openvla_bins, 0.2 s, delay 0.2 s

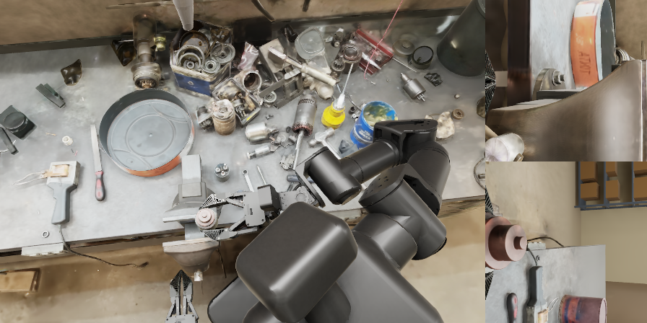R -101 146 759, -96 20 21, -11 -92 37, 52. L -181 336 907, -13 -79 59, 99 -12 6, 1. Camera 1001, 1 -37 -93

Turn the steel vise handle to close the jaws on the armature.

128 128 128 128 128 128 28 147 127 131 128 126 127 7
